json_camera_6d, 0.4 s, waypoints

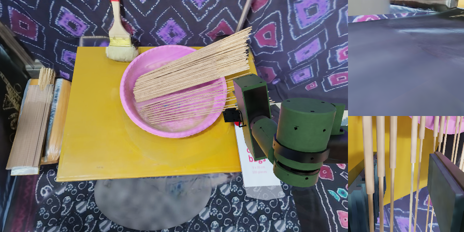R 162 -42 539, 3 -39 92, -28 -89 -36, 27. L -491 -79 227, -8 -46 88, 3 89 46, 86. Camera 782, 2 -41 -91
{"right": {"position": [0.162, -0.042, 0.539], "rotation": [-0.958, 0.253, 0.133, -0.285, -0.887, -0.364], "gripper": 0.027}, "left": {"position": [-0.491, -0.079, 0.227], "rotation": [0.996, -0.067, 0.058, 0.033, 0.885, 0.464], "gripper": 0.086}}

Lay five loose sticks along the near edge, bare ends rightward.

{"right": {"position": [0.161, -0.044, 0.541], "rotation": [-0.958, 0.254, 0.135, -0.287, -0.884, -0.370], "gripper": 0.013}, "left": {"position": [-0.491, -0.079, 0.227], "rotation": [0.996, -0.067, 0.057, 0.033, 0.885, 0.464], "gripper": 0.086}}
